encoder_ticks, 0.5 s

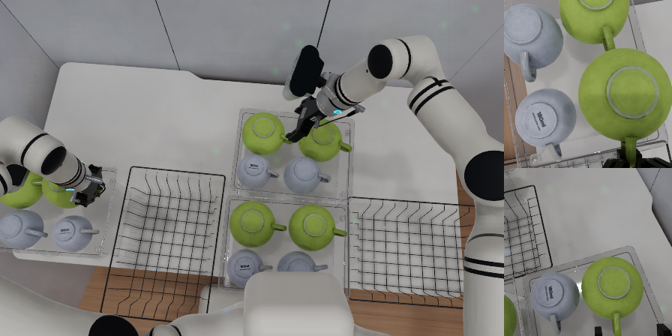R joints 101 82 4 35 -33 66 -50, 452 -8 256, 8 34 -94, 97 -25 -1, 61. L joints -50 -28 -21 -100 77 -56 -105, 271 426 201, 2 11 -99, 99 -17 0, 11. Camera 104 59 1032, 29 3 -96, 9 -100 0
3201,2978,2097,2450,1676,2804,1479,61,1474,1724,1806,914,2919,1406,848,11

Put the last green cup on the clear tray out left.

3203,2979,2096,2447,1675,2808,1480,62,1484,1696,1824,923,2945,1433,825,0
